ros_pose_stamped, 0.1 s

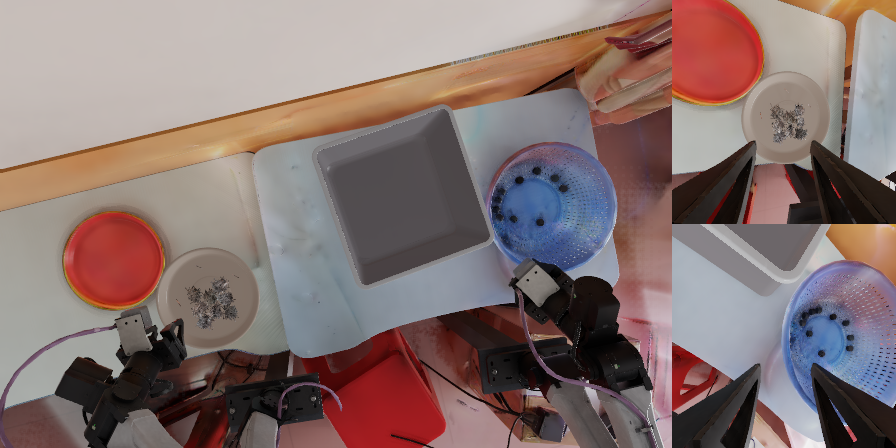R 225 -259 196, 50 12 -86, 65 -71 28, 50. L 210 471 176, 43 -17 -88, 15 -95 26, 54. Camera 395 166 1109, -2 -6 -100, -12 -99 6
right_pose: {position: {x: 0.2251, y: -0.2593, z: 0.1960}, orientation: {x: 0.886, y: 0.378, z: 0.265, w: 0.043}}
right_gripper: {position: 0.0504}
left_pose: {position: {x: 0.2105, y: 0.4706, z: 0.1760}, orientation: {x: 0.965, y: 0.104, z: 0.213, w: 0.112}}
left_gripper: {position: 0.0536}

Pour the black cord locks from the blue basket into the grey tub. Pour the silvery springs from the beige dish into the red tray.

right_pose: {position: {x: 0.2299, y: -0.2576, z: 0.2007}, orientation: {x: 0.875, y: 0.390, z: 0.283, w: 0.052}}
right_gripper: {position: 0.0497}
left_pose: {position: {x: 0.2077, y: 0.5083, z: 0.1320}, orientation: {x: 0.953, y: 0.088, z: 0.254, w: 0.142}}
left_gripper: {position: 0.0437}
